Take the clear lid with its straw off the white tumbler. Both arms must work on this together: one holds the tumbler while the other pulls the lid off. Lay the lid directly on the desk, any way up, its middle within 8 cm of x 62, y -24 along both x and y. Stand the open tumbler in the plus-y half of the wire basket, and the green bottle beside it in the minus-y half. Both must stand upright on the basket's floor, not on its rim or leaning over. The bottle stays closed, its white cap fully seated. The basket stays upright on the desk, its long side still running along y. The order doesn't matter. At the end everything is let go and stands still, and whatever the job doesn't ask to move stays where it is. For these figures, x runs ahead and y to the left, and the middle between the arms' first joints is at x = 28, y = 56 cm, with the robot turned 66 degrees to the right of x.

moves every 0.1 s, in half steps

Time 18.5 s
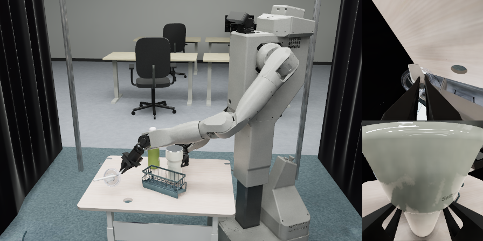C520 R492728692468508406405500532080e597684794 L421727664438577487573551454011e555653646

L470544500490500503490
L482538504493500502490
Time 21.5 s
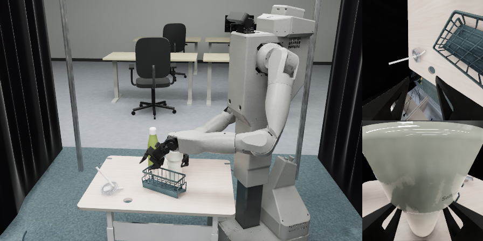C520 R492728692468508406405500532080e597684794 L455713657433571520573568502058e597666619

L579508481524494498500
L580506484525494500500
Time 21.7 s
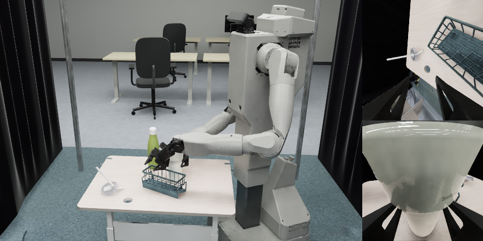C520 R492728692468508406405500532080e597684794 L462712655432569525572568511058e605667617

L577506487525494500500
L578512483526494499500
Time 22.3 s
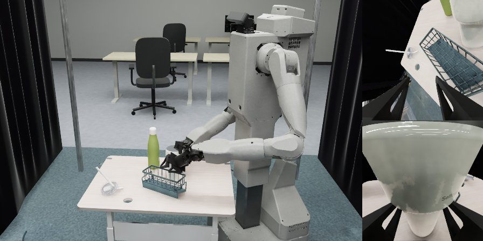C520 R492728692468510406405500532080e598684795 L482712650428558538569563534058e628667613

R501468498 L568512488525496500500
R497448497 L572518487524496498500
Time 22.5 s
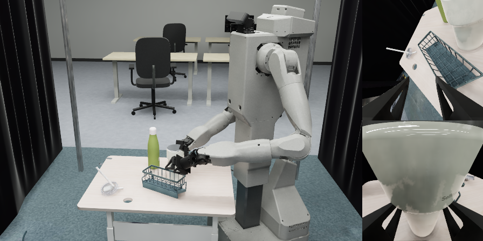C520 R494727692469511406405501532080e599683796 L488713648427554542569560541058e635666613

R494432494 L573512485528492499500
R492428493494502504490 L566510487523494500500
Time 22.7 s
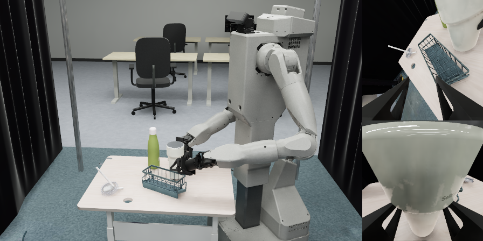C520 R493721692469511406405501531080e600683797 L494713646426550545567556549058e641665613

R494426492 L567518490522496499500
R497422490 L565512489525494500500
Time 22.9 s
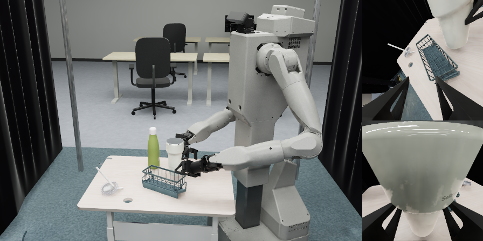C520 R493715691468511406405501532080e600683798 L500714645425545548566552554058e647664612

R498420489 L559508489525492500500
R493420478 L559514489528492499500
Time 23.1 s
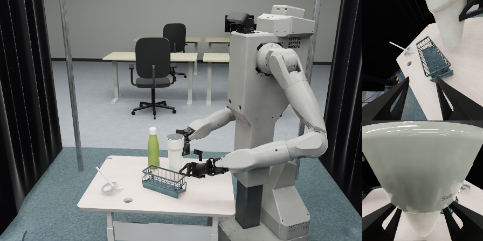C520 R493709690468511406405501532080e601683798 L506714644423540550564547561058e652663613

R492422468 L558514491534492501500e549488505
R495440473 L543514492523494500500e534490501
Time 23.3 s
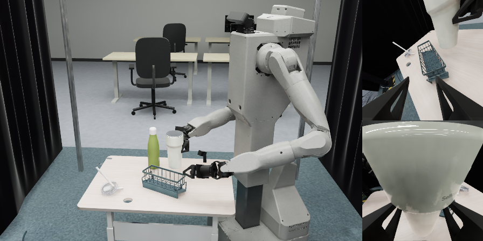C520 R492703688468511406405501533080e601683798 L510715642421534552562540568058e656662614

R495454454 L540516489522494499500
R495466435 L539508491530494500500
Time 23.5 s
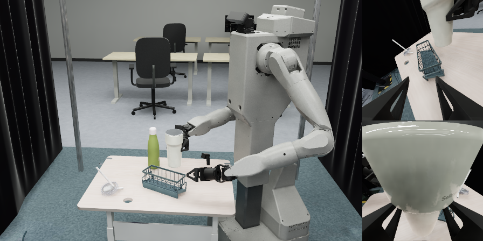C520 R492701684468512406405500533080e600683796 L514715641420529553560534572058e659662614

R497468444 L528506493523494502500
R495470443 L529516497522494499500
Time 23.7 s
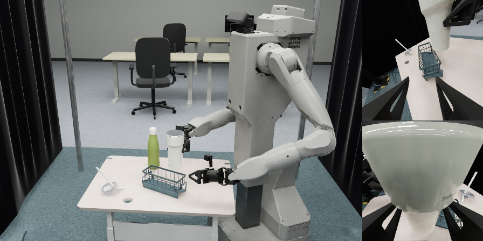C520 R493699678468511406405501532080e599684792 L516716639419525553558529576058e661662615

R490484444 L525508500527494501500
R490490444 L523506502525494500500
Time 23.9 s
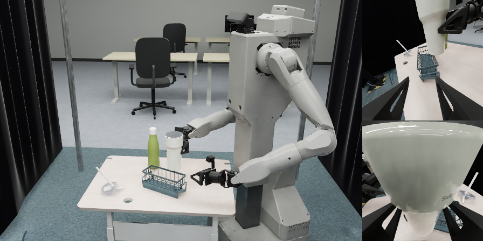C520 R492700674468511406405500533080e597685789 L519716640418519554557521579058e663662617

R496484446 L518510496521494501500
R494484456 L514504496521494501500
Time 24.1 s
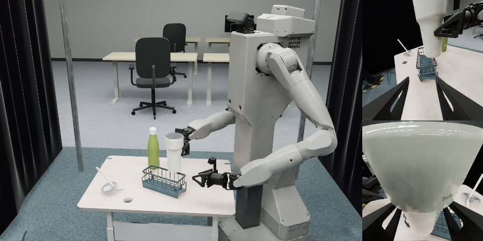C520 R492700669468511406405501532080e596685785 L520717639417515553555516582058e664663618

R493486466 L509504499517494500500
R493486472 L509504503513496500500
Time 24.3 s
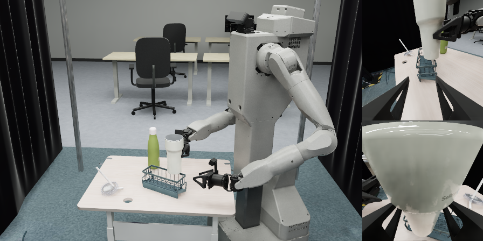C520 R492701666468511406405501532080e595685783 L521717639416512553554511584058e664663619

R493484476 L508502501510498501500
R495486479 L507502498510498501500
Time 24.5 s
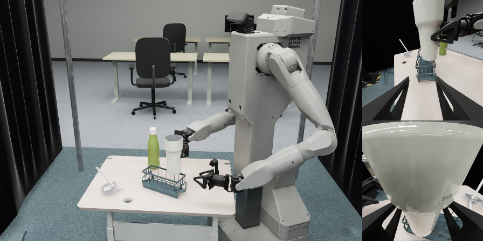C520 R491701665468511406405500533080e595685782 L521717639415510553553509584058e665664620

R497488478 L505502498513498500500
R497488478 L506502500513496500500
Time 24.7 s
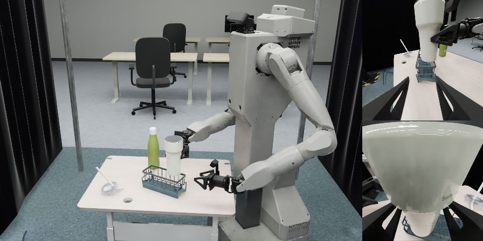C520 R491702663468511406405501532080e595685781 L522718639415508552553505585058e665664621

R497486478 L506502500510496501500
R497482484 L506502502508498501500
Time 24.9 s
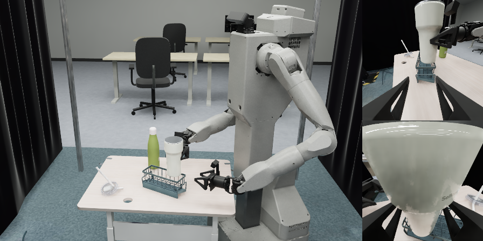C520 R491702662468511406405501532080e594686780 L522718639414506551552502586058e665664622

R495482490 L504502501
R494482492
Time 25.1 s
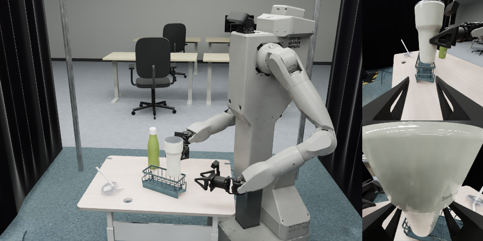C520 R491702662468511406405501532080e594686780 L522718639414505551552501586058e665664622

R496482492
R496482494
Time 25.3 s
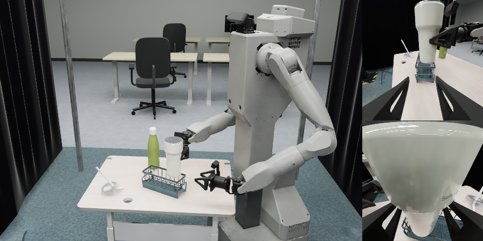C520 R491702662468511406405501532080e594686780 L522718639414505551552501586058e665664622

R496482492
R498484495
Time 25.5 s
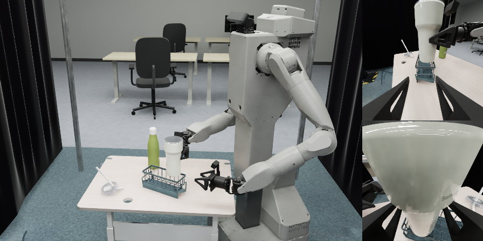C520 R491701661468510406405500533080e594686779 L523718639414505551551501586058e665664622

R499490497
R500494500
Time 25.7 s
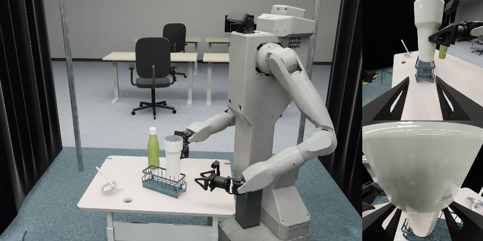C520 R491700661468509406405500533080e594686779 L523718639414505551551501586058e665664622

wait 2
R498504495
R493506489
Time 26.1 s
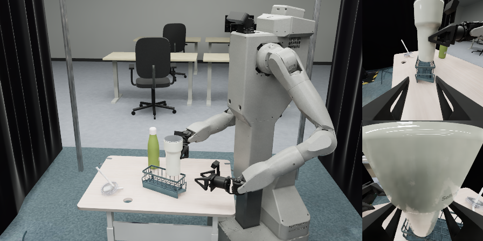C520 R491701661467509406405500533080e594686779 L523718639414505551551501586058e665664622

R494512492
R498516495
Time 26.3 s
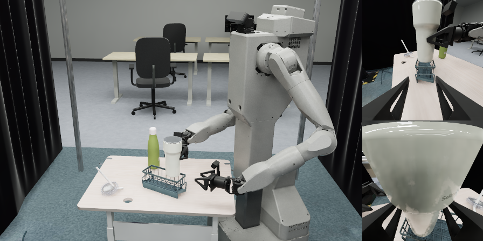C520 R490701660467509406405500533080e593686778 L523718639414505551551501586058e665664622

R500532500
R502546501
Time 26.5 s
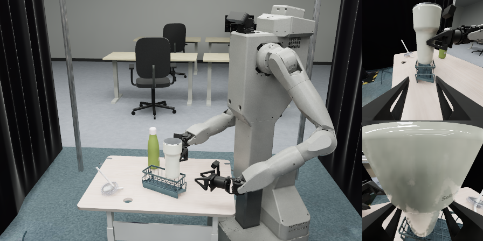C520 R490705660467508406405500533080e593686778 L523718639414505551551501586058e665664622

R502548501
R501542498
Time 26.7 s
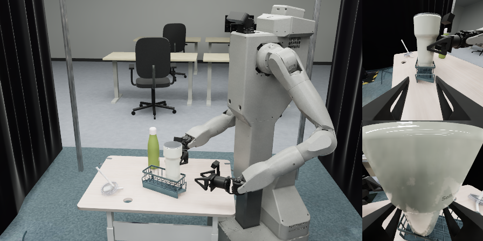C520 R490710660467509406406500533080e593686777 L523718639414505551551501586058e665664622

R499532497
R499518497
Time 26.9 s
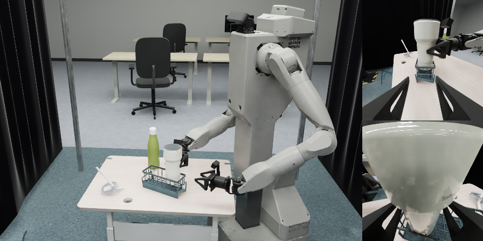C520 R490712660467509406406501533080e592686777 L523718639414505551551501586058e665664622

R500514500
R500516500
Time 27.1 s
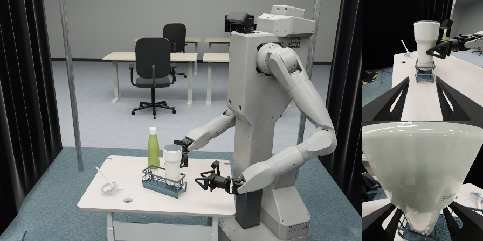C520 R490713660467509406406500533080e592686776 L523718639414505551551501586058e665664622

R500520500
R501518498
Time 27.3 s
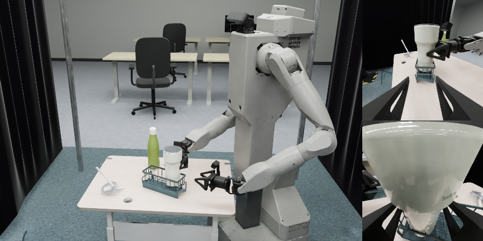C520 R490715660467509406406501533080e592686776 L523718639414505551551501586058e665664622

R501512498
R501510498
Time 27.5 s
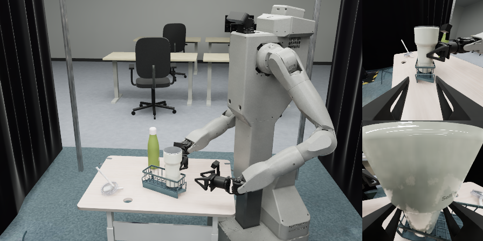C520 R490716660467509406406501533080e591686776 L523718639414505551551501586058e665664622

R501512498
R500512500
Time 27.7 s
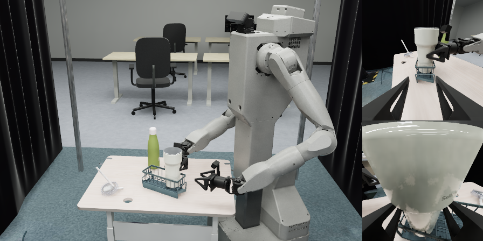C520 R490717660467508406406500533080e591686776 L523718639414505551551501586058e665664622

R501506498
R502506501
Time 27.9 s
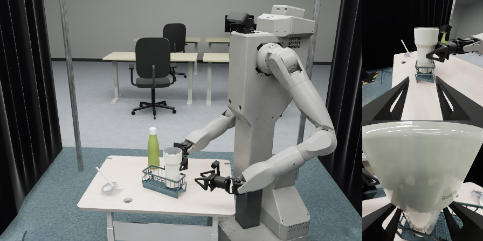C520 R490717660467508406406500533080e591686776 L523718639414505551551501586058e665664622

R502506501
R502506501
R502506501
R502506501
R502506501
R502506501
R502506501
R502504501
hold
R502502501503500499514
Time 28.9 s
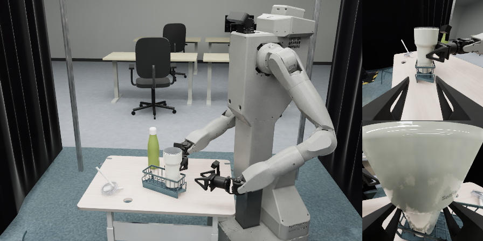C520 R490717660467508406406500533080e591686776 L523718639414505551551501586058e665664622

R502502501503500499511
R502502501500500500510
